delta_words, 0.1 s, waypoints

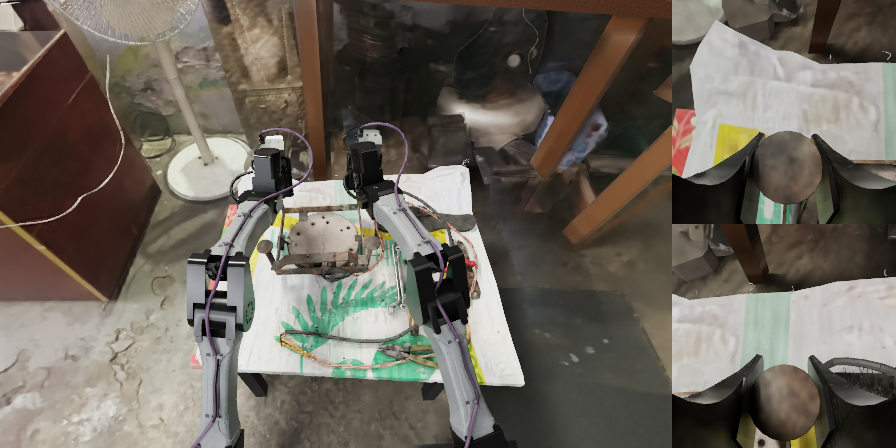R 57 700 720, -2 42 91, 100 5 0, 36. L -173 705 703, -5 44 90, 100 1 5, 37. Camera 854, -1 78 62, 100 2 0

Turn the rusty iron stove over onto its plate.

R left 9 down 5 away 13 tipaway 3 ccw 3 tipright 3 close 36 L left 3 up 6 away 17 tipaway 5 close 37
